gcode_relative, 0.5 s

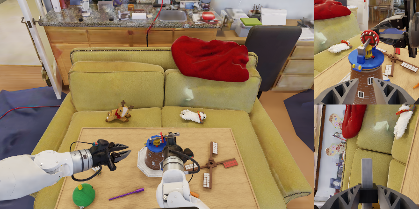R 538 -82 253, 97 -9 -22, -23 -16 -96, 22. L 470 106 260, 44 -83 -34, -88 -47 0, 17. Camera -36 18 979, 73 -5 -68, -5 -100 2

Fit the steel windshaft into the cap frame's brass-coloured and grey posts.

T1 G91 G1 X-0.4 Y4.1 Z-0.4 A0.0 B0.0 C0.0 S0.0
T2 G91 G1 X0.0 Y0.0 Z0.0 A0.0 B0.0 C0.0 S16.9
